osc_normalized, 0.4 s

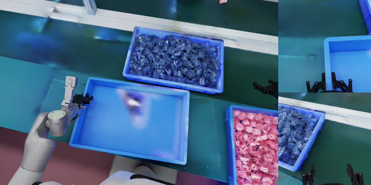R 557 -444 169, 74 30 -60, 36 -93 -2, 70. L 366 383 60, 71 4 -71, 6 -100 0, 14. Camera 139 53 860, 35 7 -93, 20 -98 0

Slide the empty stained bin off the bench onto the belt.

[0.000, 0.000, 0.000, 0.000, 0.000, 0.000, -1.00, 0.008, 0.051, 0.092, 0.002, 0.000, 0.003, 1.00]
